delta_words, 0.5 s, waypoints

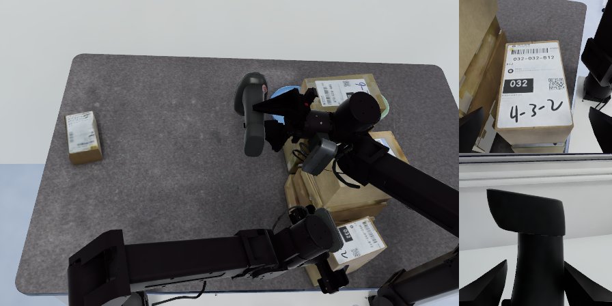R 100 500 404, -98 -17 -7, 16 -99 5, 47. L 298 708 243, 79 54 28, 32 3 -95, 90. Camera 911, 9 84 54, 99 -11 0

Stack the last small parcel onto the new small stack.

R tipaway 0 close 45 L left 151 down 3 away 49 ccw 17 open 1
